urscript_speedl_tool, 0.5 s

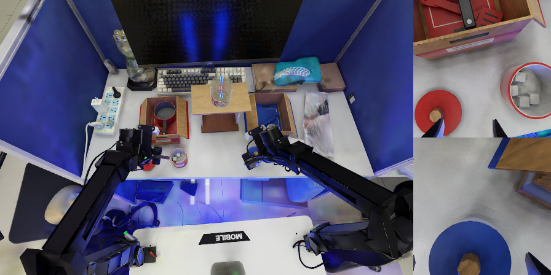R 184 760 301, -21 89 40, 88 0 47, 88. L -211 713 290, 13 87 48, 98 -4 -19, 37. Camera 833, -1 90 44, 100 2 0

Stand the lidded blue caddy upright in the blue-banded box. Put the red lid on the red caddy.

speedl(in_tool([0.000, -0.001, -0.002, 0.01, 0.01, -0.01]), a=5) # right
rq_move(1) # right
speedl(in_tool([-0.065, -0.070, 0.014, 0.07, -0.23, -0.08]), a=5) # left
rq_move(151) # left
